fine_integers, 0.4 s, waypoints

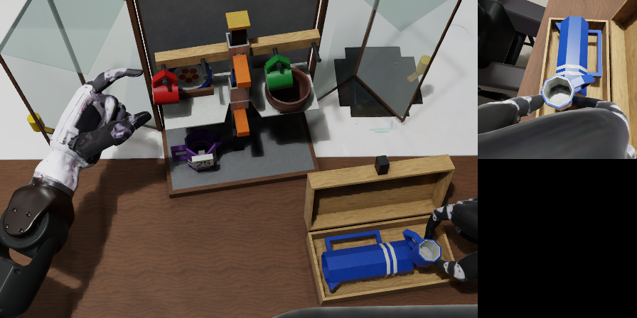R 360 -211 86, -19 62 -76, 97 25 -4, 30, tips -26 89 164, -28 143 171, -36 102 114, -47 103 106, -63 105 95. L 517 186 228, 17 -92 36, 97 22 11, 54, tips 15 98 155, 12 171 153, 27 113 100, 43 111 100, 65 111 101. Camera 97 54 858, 46 0 -89, 1 -100 0
36038,-21122,8634,-15525,-19735,-5319,2986,-2569,8897,16376,-2788,14323,17100,-3560,10206,11423,-4661,10322,10648,-6279,10478,9483,51653,18560,22812,8755,9356,-11048,5381,1457,9801,15532,1241,17072,15327,2661,11322,10043,4303,11092,9980,6546,11067,10136

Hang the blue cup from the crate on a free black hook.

31857,-9353,8219,-10359,-22366,-3631,1451,-2570,8874,16383,-2789,14353,17104,-3560,10206,11423,-4661,10322,10648,-6279,10478,9483,51657,18566,22828,8764,9356,-11039,5798,1461,9857,15524,1245,17004,15331,2659,11323,10035,4303,11092,9980,6546,11067,10136
